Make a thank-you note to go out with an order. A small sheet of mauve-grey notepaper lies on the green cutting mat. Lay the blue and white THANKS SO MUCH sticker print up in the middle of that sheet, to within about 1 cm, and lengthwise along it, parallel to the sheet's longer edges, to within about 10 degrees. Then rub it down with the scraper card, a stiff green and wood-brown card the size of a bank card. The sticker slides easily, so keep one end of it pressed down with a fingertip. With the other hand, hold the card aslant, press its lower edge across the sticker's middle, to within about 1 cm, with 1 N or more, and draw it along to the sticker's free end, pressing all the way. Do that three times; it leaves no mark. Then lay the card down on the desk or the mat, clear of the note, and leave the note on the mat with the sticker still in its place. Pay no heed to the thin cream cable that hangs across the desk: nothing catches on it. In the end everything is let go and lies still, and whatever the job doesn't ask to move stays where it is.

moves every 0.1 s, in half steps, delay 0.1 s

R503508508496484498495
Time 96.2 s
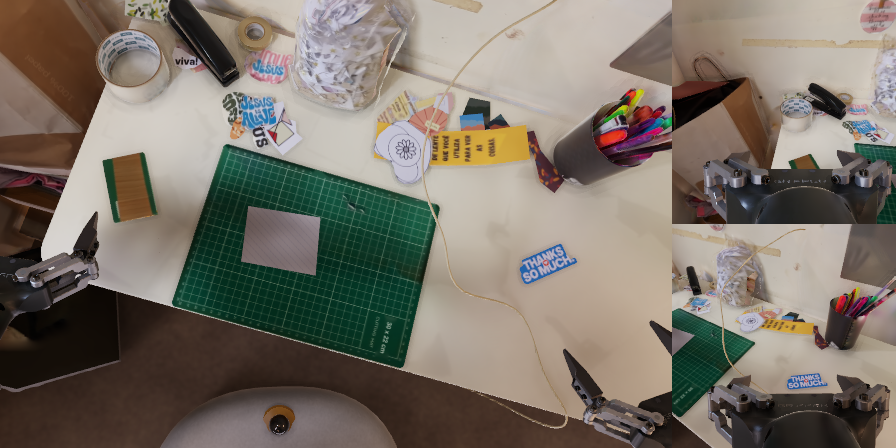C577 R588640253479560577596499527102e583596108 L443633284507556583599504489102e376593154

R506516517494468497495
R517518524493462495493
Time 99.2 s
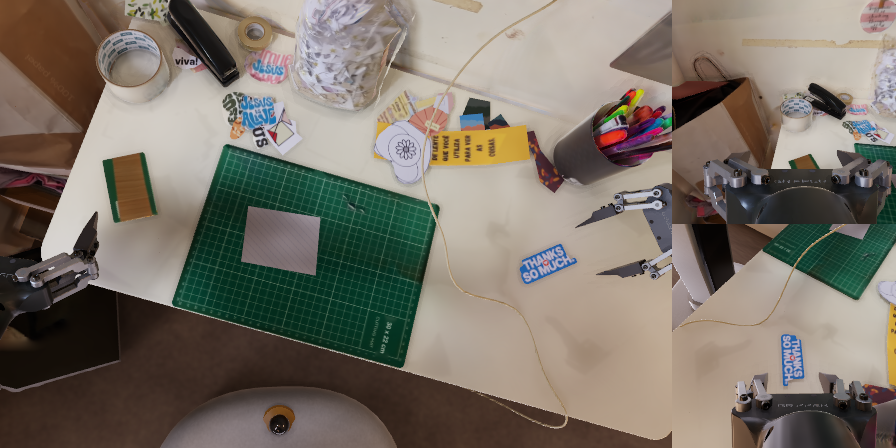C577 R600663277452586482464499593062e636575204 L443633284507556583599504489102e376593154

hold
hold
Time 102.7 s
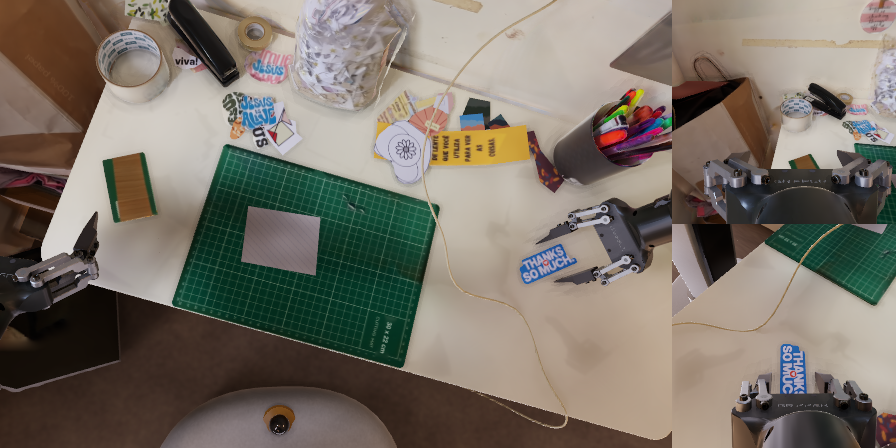C577 R591674274453586481461499592052e636571208 L443633284507556583599504489102e376593154

R502502498500502500471
R502502498500502498476
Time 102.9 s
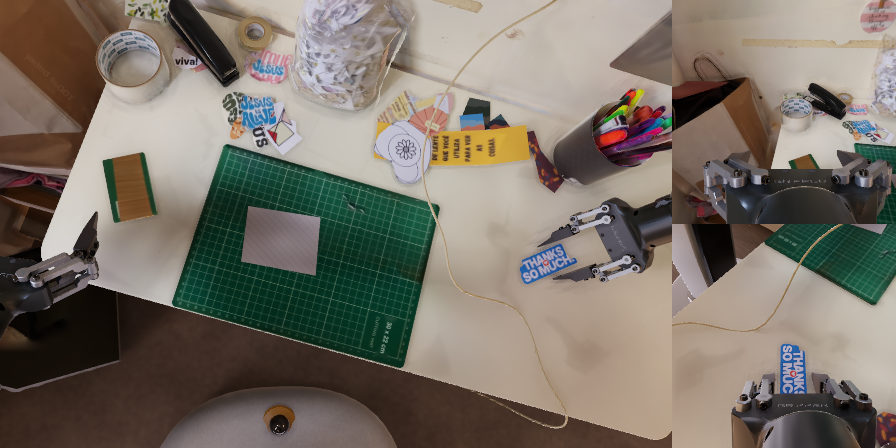C577 R592673274453586481461499592041e636571208 L443633284507556583599504489102e376593154

R500504498500500498485
R500502498500500500491
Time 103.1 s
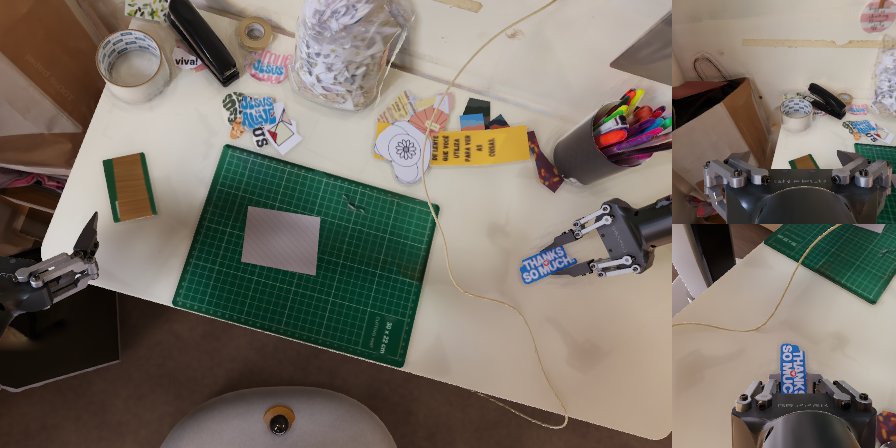C577 R592673274453586481462499592031e636571208 L443633284507556583599504489102e376593154

R500502498500500500491
R500504498500500500491
R500490498
R500478498
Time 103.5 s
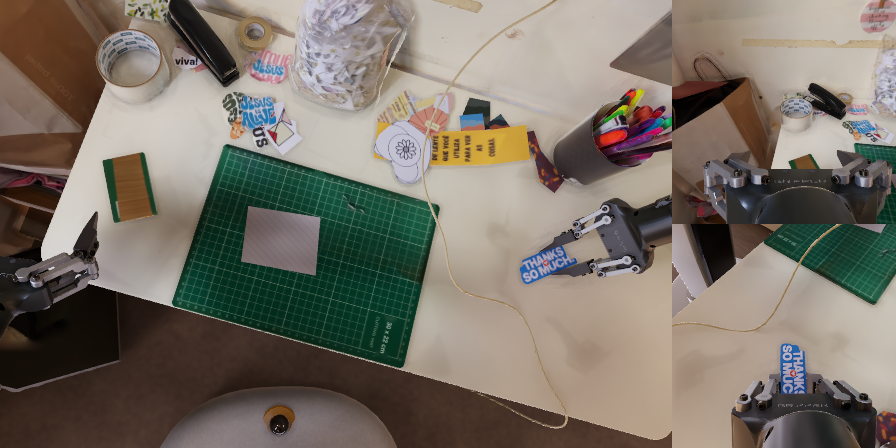C577 R592673274453586481462499592031e636571208 L443633284507556583599504489102e376593154

R476466503500504500490
R451460508502508500490
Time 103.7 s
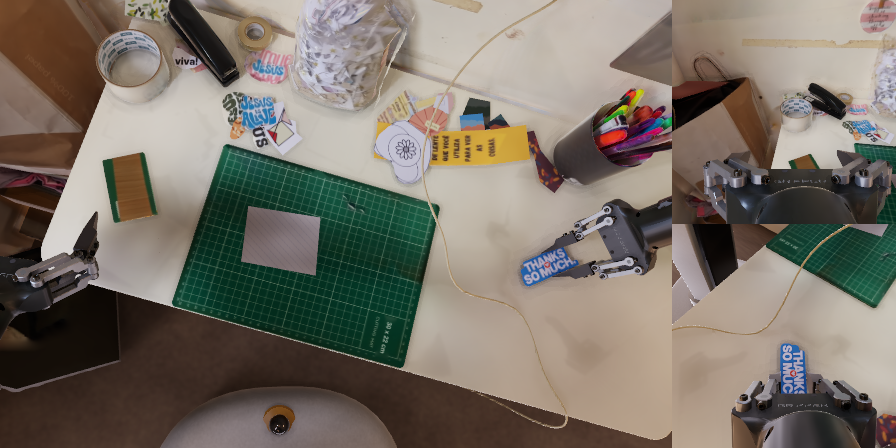C577 R591672274453586481461500592031e636570207 L443633284507556583599504489102e376593154

R438460505502506502490e506478499
R434470504502508502490e504482502
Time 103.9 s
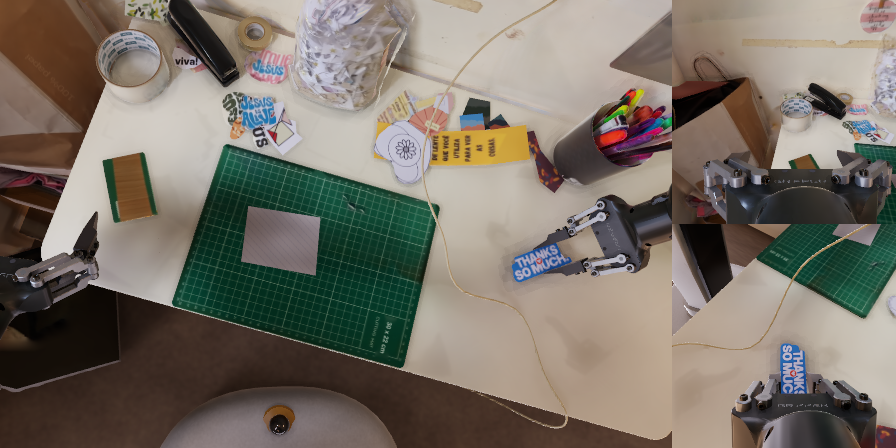C577 R585668274453586483465500594031e637569207 L443633284507556583599504489102e376593154

R434482504500512500490
R426486501500512500490
